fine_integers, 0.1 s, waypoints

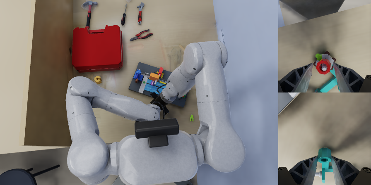R 226 -50 18, -27 46 -84, -87 -49 1, 20. L 153 -21 35, 1 -3 -100, 23 97 -3, 34. Camera 22 50 1057, 30 -3 -95, -10 -99 0
22613,-5023,1843,-23986,14050,7098,1996,15300,-2055,3494,3668,31088,-442,3448

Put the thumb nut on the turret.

22735,-4962,1742,-24006,14009,6996,0,15046,-1994,3465,-3234,31292,-440,3634
